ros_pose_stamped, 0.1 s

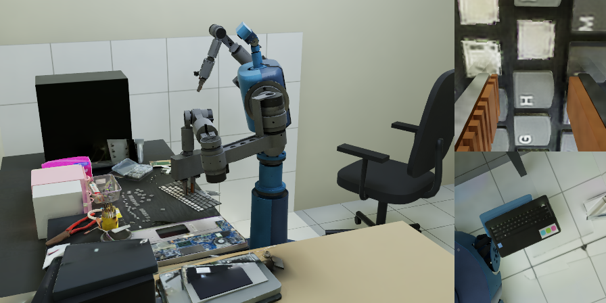R 324 -487 259, 36 7 -93, -6 -99 -9, 68. L 339 229 20, 0 0 -100, -77 -63 0, 25. Base. Camera 210 1979 819, -1 -94 -34, -100 1 0
right_pose: {position: {x: 0.3243, y: -0.4866, z: 0.2587}, orientation: {x: -0.981, y: 0.038, z: -0.184, w: 0.041}}
right_gripper: {position: 0.0680}
left_pose: {position: {x: 0.3390, y: 0.2287, z: 0.0196}, orientation: {x: -0.904, y: 0.428, z: 0.000, w: 0.002}}
left_gripper: {position: 0.0248}
base: {forward: 0.0000, left: 0.0000, turn_left: 0.000}

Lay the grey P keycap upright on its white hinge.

right_pose: {position: {x: 0.3244, y: -0.4864, z: 0.2589}, orientation: {x: -0.981, y: 0.038, z: -0.184, w: 0.040}}
left_pose: {position: {x: 0.3388, y: 0.2281, z: 0.0273}, orientation: {x: -0.903, y: 0.429, z: 0.000, w: 0.002}}
left_gripper: {position: 0.0284}
base: {forward: -0.0001, left: 0.0000, turn_left: 0.000}
